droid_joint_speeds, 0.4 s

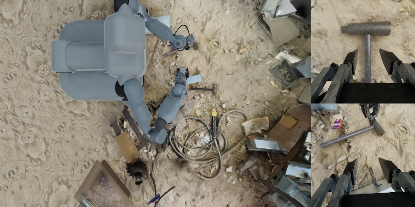R joints -25 36 -55 101 18 -15 -20, 346 -58 154, 19 59 -78, 98 -7 18, 46. L joints 63 -77 2 -91 -73 31 -69, 392 130 73, 32 12 -94, 37 -93 1, 44. Camera 162 -244 2022, -2 -4 -100, 100 -2 -2

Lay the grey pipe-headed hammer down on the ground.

[0.00, 0.00, 0.00, 0.00, 0.00, 0.00, 0.00, 0.54, -0.02, 0.01, 0.04, 0.08, 0.02, -0.06, 0.07, 0.57]
